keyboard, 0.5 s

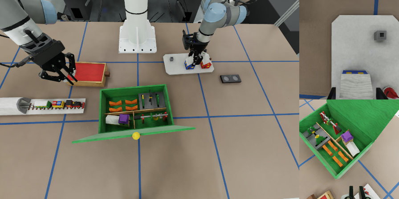R -283 454 285, 27 94 -20, -61 1 -79, 15. L 298 643 572, 0 100 0, -11 0 99, 76. Camera 707, 4 91 42, 100 -5 0

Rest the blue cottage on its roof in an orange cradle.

L> d1 f2 x4
